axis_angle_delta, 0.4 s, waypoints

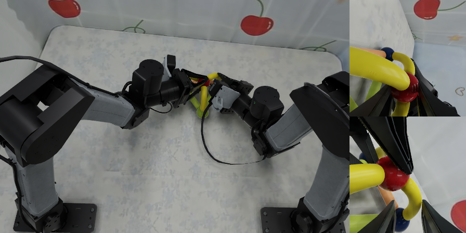R 378 -110 69, 80 56 -21, 52 -47 71, 36. L 361 -60 88, 43 -85 -29, 13 -26 96, 34. Camera -11 2 696, 40 2 -92, 2 -100 -1

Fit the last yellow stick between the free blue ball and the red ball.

right position: -2.2 -2.5 3.5; rotation: -0.07 -0.79 -0.62 1.9; gripper: 3.6
left position: 0.0 0.1 -0.2; rotation: 0.38 0.71 -0.59 0.5; gripper: 0.0
